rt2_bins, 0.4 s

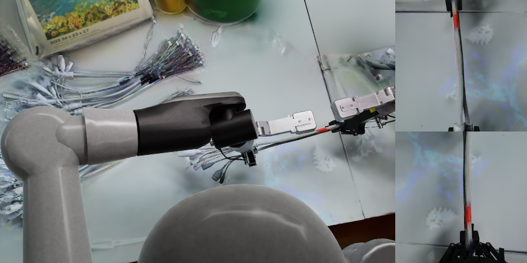R 311 -371 97, -4 48 -88, 100 10 0, 12. L 294 -143 99, 1 -26 -97, -100 -3 -1, 33. Camera 108 23 1088, 25 -5 -97, -19 -98 0

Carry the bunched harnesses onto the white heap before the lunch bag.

0 128 129 127 128 128 128 255 127 130 127 128 128 128 255
